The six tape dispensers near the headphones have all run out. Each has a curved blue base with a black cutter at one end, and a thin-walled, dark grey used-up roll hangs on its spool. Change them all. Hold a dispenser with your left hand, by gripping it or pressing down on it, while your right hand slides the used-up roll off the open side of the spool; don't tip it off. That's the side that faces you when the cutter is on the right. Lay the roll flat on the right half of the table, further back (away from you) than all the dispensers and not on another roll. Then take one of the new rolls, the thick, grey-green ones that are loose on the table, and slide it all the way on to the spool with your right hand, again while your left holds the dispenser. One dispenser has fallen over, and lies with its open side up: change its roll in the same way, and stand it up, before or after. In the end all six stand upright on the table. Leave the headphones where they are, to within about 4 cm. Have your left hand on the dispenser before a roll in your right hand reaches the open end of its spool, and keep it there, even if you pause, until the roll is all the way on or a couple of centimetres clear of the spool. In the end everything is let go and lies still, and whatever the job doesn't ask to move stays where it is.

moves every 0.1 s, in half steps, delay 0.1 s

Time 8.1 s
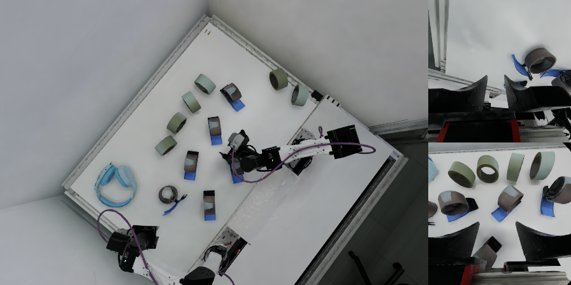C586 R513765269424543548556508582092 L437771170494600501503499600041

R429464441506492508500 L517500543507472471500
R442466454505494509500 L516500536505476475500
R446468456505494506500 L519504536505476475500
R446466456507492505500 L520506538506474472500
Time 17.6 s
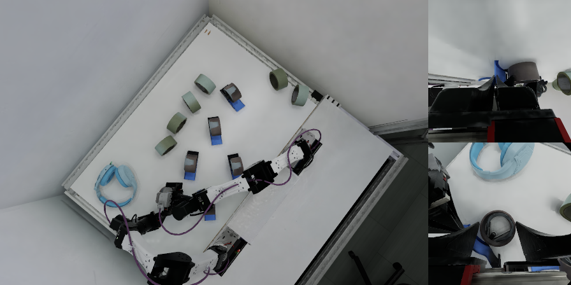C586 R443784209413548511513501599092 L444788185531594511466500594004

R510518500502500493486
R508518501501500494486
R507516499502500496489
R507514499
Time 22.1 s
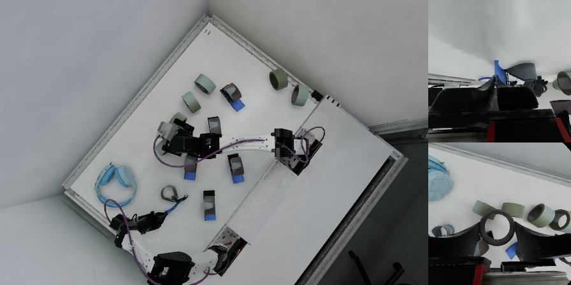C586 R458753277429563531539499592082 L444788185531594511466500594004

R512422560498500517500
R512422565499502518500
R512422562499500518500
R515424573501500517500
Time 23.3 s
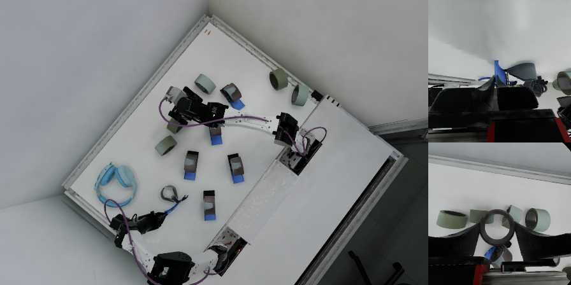C586 R467755310437568537550499586082 L444788186531594511466500594004

R489450563500500516500
R489446563501500517500
R490450564503500516500
R495454579503500516500
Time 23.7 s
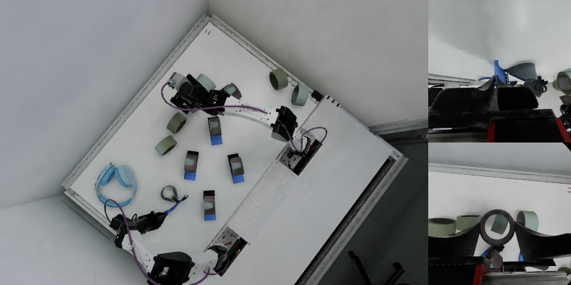C586 R469756321439568540555500584082 L444788186531594511466500594004

R493456568503500516500
R498458571503502516500
R498458571503502516500
R497456579504502517500
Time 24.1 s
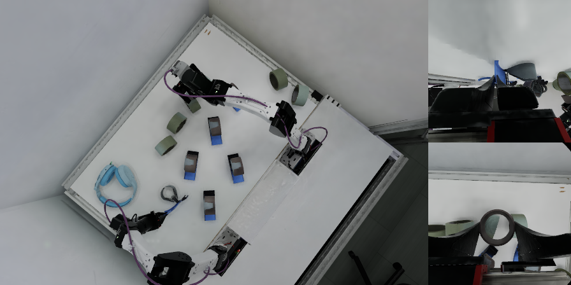C586 R471757333441569542559501581082 L444788185531594511466500594004

R493456565505500516500
R501460571505500516500
R504462572508500517500
R503462580507500518500
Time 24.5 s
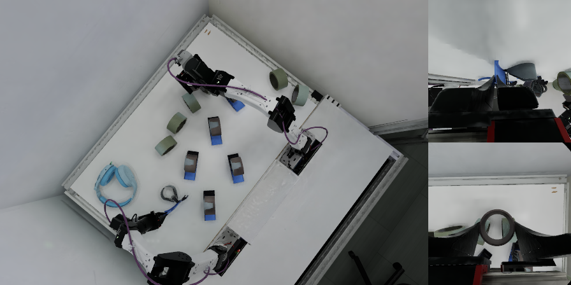C586 R474758344442569544563502578082 L444788186531594511466500594004

R499458568509500518500
R498460574511502520500
R502462573512502521500
R503462583513502523500
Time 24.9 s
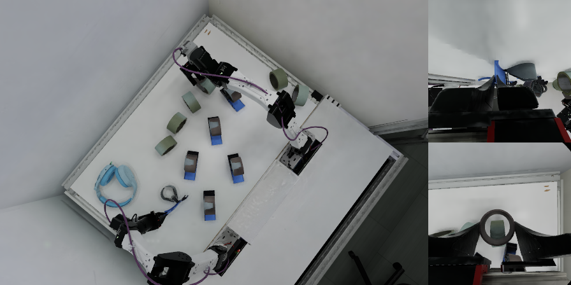C586 R479761354445570547566502575082 L444788185531594511466500594004

R498462571515500521500
R504472574514502520500
R505480573516500520500
R509486578516502520500
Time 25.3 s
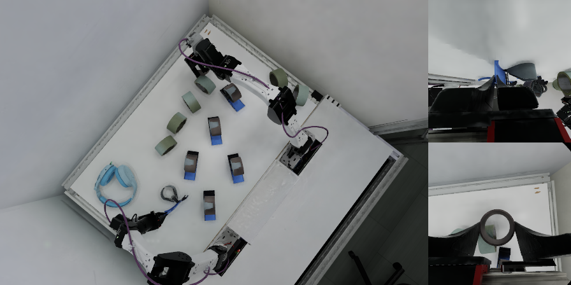C586 R483762364446567551570502572082 L444788186531594511466500594004

R504484566515500519500
R508486571517502517500
R507488572518500519500
R510494576521500519500
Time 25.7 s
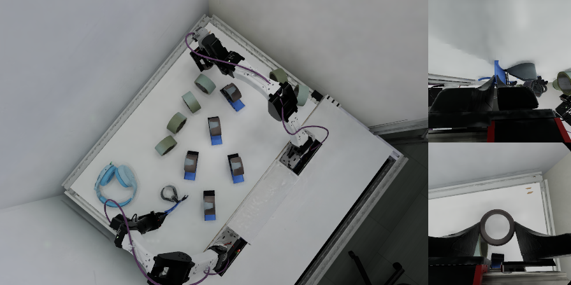C586 R488768372448566554573502569082 L444788186531594511466500594004

R505488563518500519500
R506496565521500519500
R501496558522498521500
R497496557525498521500
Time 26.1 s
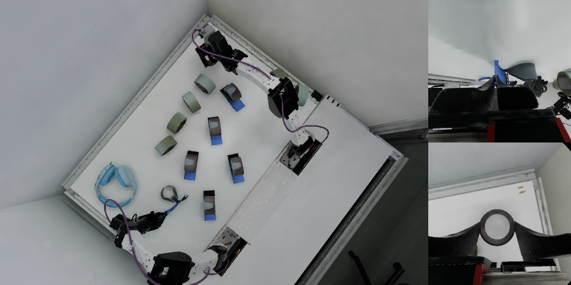C586 R494775380449564557575501566082 L444788185531594511466500594004

R496494555524498520500
R489476547522496518500
R483468539522494518500
R480464532522494518500
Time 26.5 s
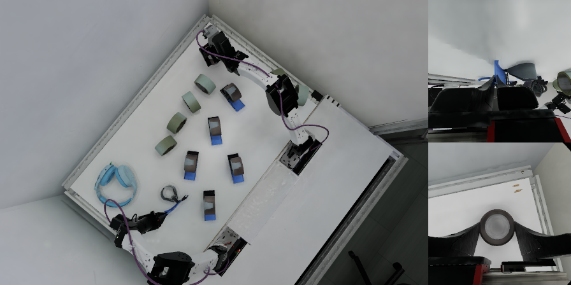C586 R497782385450562560577500564082 L444788185531594511466500594004

R480470526521494519500
R483476524518494516500
R483476524518494516500
R485470525518494516500
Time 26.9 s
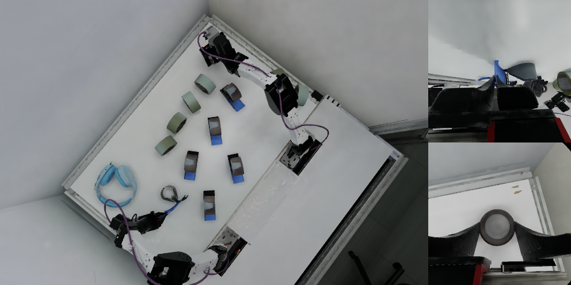C586 R496784386448559562577499564082 L444788186531594511466500594004

R486476524517494515500
R488480523514494514500
R488478520513494513500
R490478516512494511500
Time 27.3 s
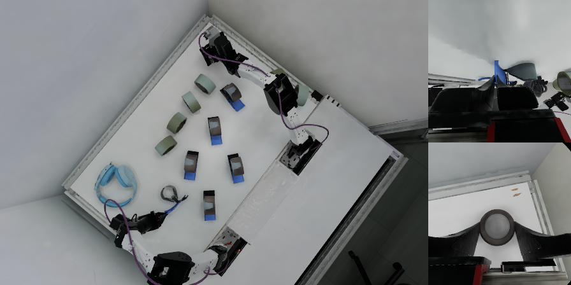C586 R496785387447555564577499564082 L444788186531594511466500594004

R490476513510494510500
R492476512509494508500
R492476512509494508500
R492476512509494508500
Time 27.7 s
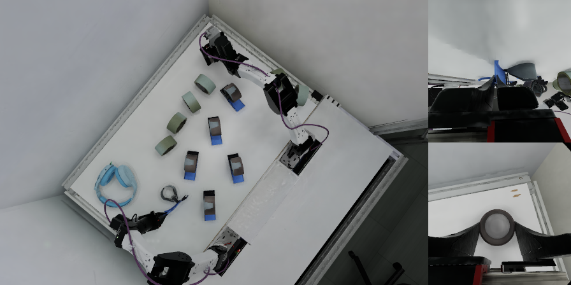C586 R496785388446554565576499565082 L444788186531594511466500594004

R492476512506496508500
R492476509506498508500
R491478508505498506500
R491480505505498506500
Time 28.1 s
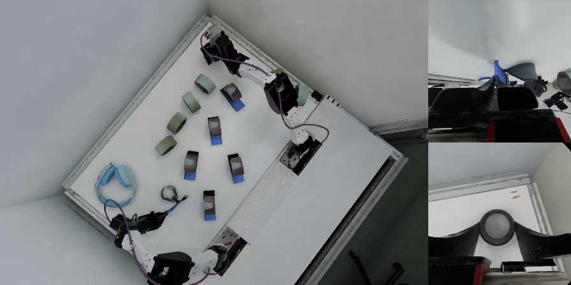C586 R496784389444553564575499566082 L444788185531594511466500594004

R494484502
R496488501
R497492500
R500494500
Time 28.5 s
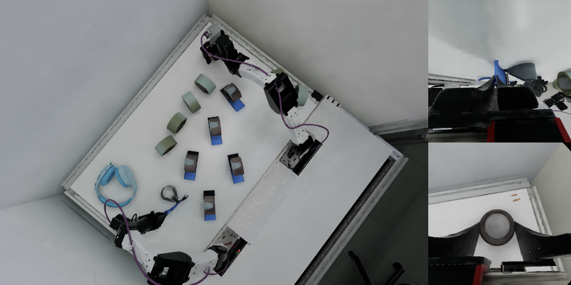C586 R495783389443550565575500566082 L444788185531594511466500594004

R500494500
R500494500
R500494500
R500494500
R500494500
R500494500
R500494500
R500494500
R500496500
R500496500
R500496500
R498500501
R497506503
R497508503
R497508503
R497508503
R497508503
R497508503
R497508503
R497508503
R497506503
R497506503
R498506501
R498504501
hold
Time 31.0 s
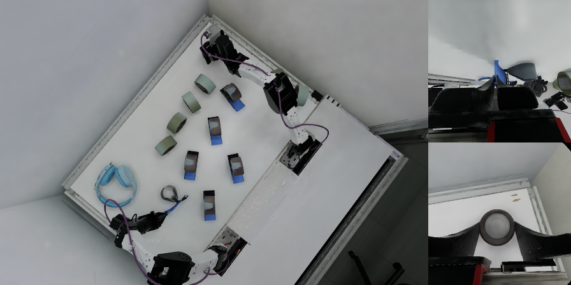C586 R494784390443550565575500566082 L444788185531594511466500594004

hold
hold
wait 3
R502466499503500500514 L490460498502500506537
R505430496505500503510 L479420496505500509537
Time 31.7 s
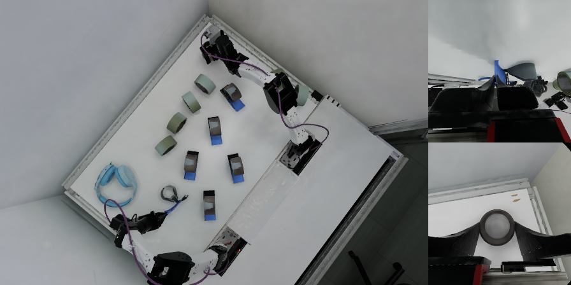C586 R494784390443550565575500566083 L444788185531594511466500594006

R505402493507500505508 L475410495505506509540
R507376492508500507500 L477418493502512506540
R508372491508500507500 L493450488499512498540
R509366482505502506500 L508480494495522494534
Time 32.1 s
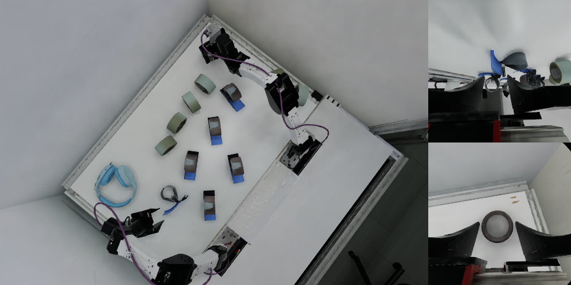C586 R494778390442548566575500566091 L439776186525596514468495595066

R514374473500504503500 L511498501493530495513
R516394466496506498500 L506506508495532497507
R510408446490506498500 L505512516496536498500
R503418428488508494500 L506516521496536498500
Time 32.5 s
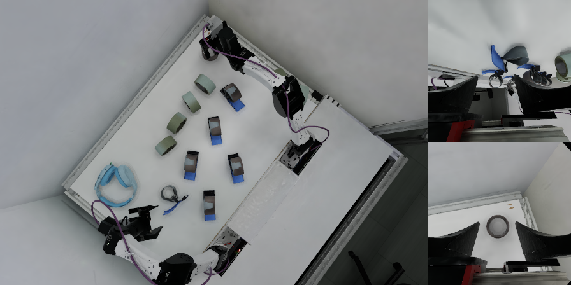C586 R495763389441545567575500566091 L439771186526596510478496597090

R494428410485508494500 L506514521497538500500
R488436396484506493500 L508514519497538503500
R490442395485508494500 L508514517497538503500
R495448399485508494500 L510516515497538503500
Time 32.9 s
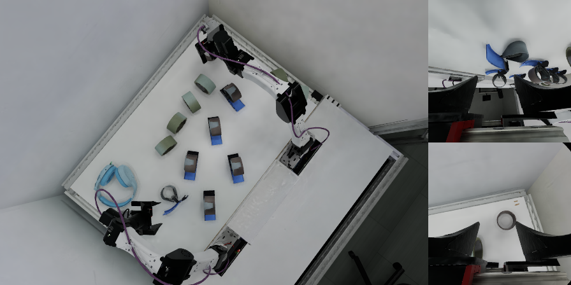C586 R491755378442550565576502565091 L440771190525597506495495600090

R499456400485510494500 L507508515499538506500
R502464401484512493500 L507504515501538507500
R502470398485512491500 L505498516503538510500
R502476398487512490495 L504502517502540512500
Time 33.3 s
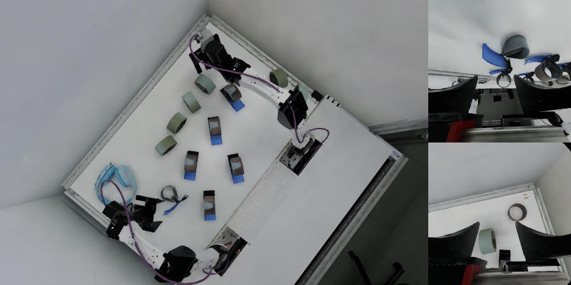C586 R486751364444555562576505565091 L442771193524597503511494599090

R502474398488512492495 L502506519502540512500
R503476399490512490500 L501508520502540512500
R505474401490512490500 L497514525500538510500
R506474403492512491500 L493522529500538510500
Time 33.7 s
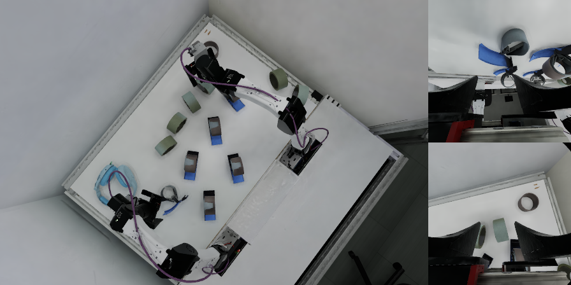C586 R482752348446561559577506564087 L445771196522597498529495596090

R506474405494510492500 L491528533500538510500
R508482406495510491500 L487532538501538507500
R508488408497508490500 L484534541501538507500
R509492413496508488500 L483534542501536507500
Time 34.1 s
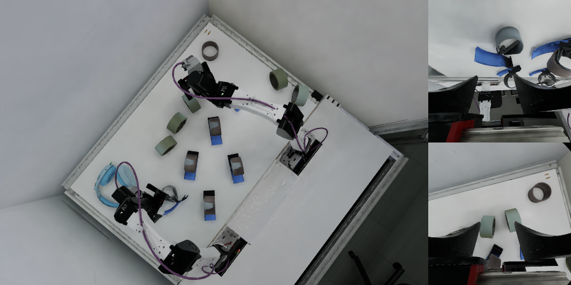C586 R477752333449565556577506563087 L446771200518598496545495589090

R514488437498508491500 L485528533499528506500
R516500456498510488500 L487528531499528506500
R519518472499514486500 L485528530499526506500
R520528476500514484500 L487530529498524507500
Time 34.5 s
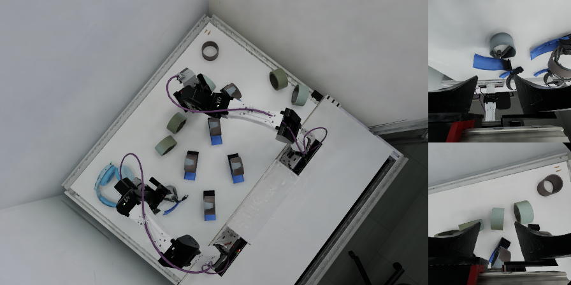C586 R474752322449566555577506564087 L445772205515599495557496582090

R516538479499514483500 L489530527498522504500
R520548476499510480500 L489530524498520504500
R519544479498508481500 L488528523498516504500
R523534487499508483500 L490528516498514504500
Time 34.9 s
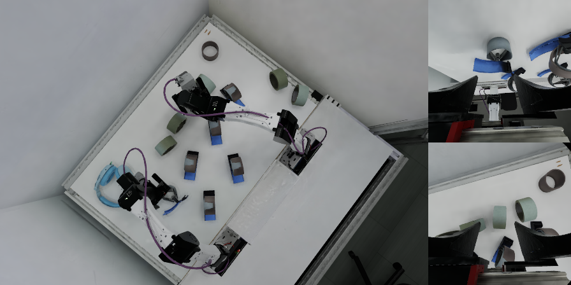C586 R473755319452568556579505561087 L445773208513599493564497577090

R523522494501508486500 L490530516498514504500
R523514497503508487500 L490536516499518506500
R523514497503506487500 L489540519499520506500
R523514497501506489500 L489544519499520506500
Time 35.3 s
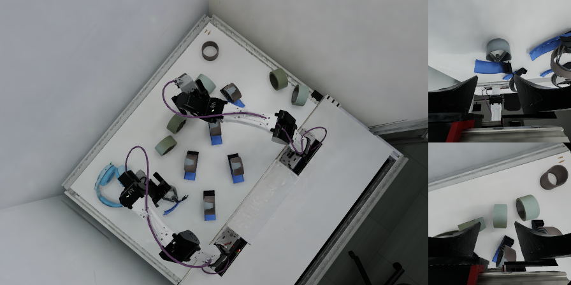C586 R473757319454569556580504560087 L444774209511599493568498573090

R523514497501506489500 L491542515498516504500
R524514498501506489500 L492542509497512503500
R522512498501504489500 L494538505496508501500
R516510497501502492500 L495538504494506499500
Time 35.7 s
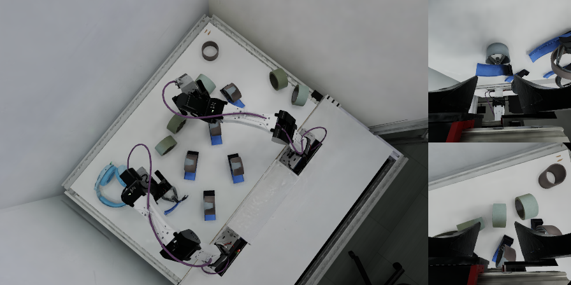C586 R475757319456569557581502559087 L444775211509599493572498569090

R512508498501502494500 L498536504494504499500
R506506501 L498536504496504498500
R503504500 L498530504
L500518503
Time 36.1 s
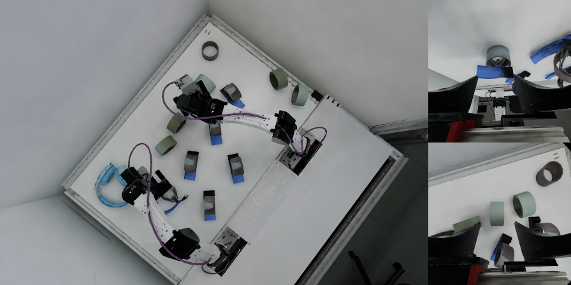C586 R476758318459570558581499558087 L444778211509599491573499568090

L497506503
hold
hold
hold
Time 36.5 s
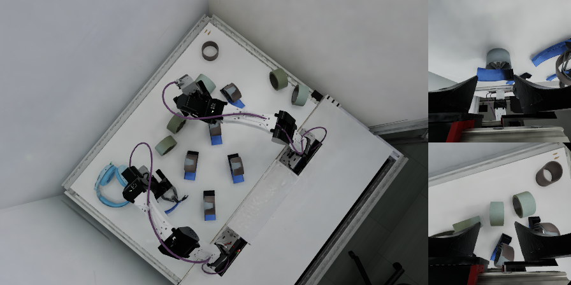C586 R476758318459570558581499558087 L443780211509599491574499567090

hold
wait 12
L510508502
L517518505500502500500
L515518506
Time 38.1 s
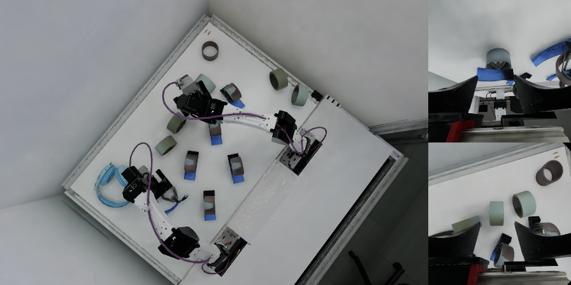C586 R476758318459571558581499558087 L444780211509599491574499567090

L511514507
L502504509
L498504507
L498504504
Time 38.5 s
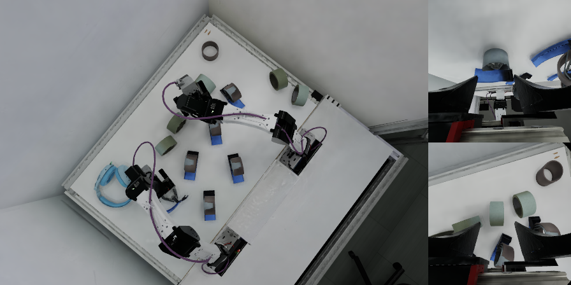C586 R476758318459570558581499558087 L445782211510599490575499566090

hold
L501514502
L501526502
L500536500
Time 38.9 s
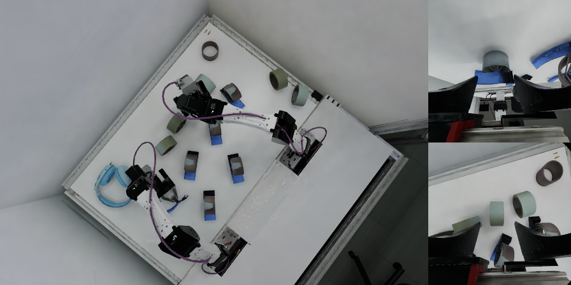C586 R476758318459570558581499558087 L446784211510599490575499566090

L497540503
L497528505
L497518505
L497508505
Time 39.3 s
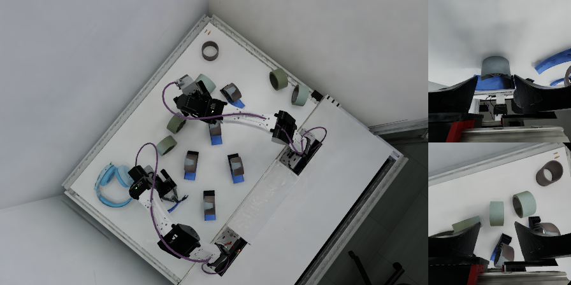C586 R476758318459570558581499558087 L446789211509599490575499566090

L497506503
L500504500500498500460
L502504499499498498460
L502504499499498498471
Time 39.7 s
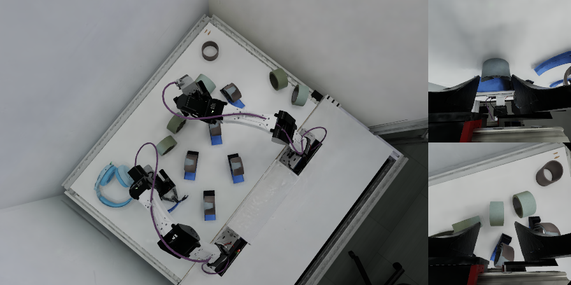C586 R476758318459570558581499558087 L445789212508599491575499566074

L502504499499498498482
L502504499499498498482
L502504499499498498482
hold
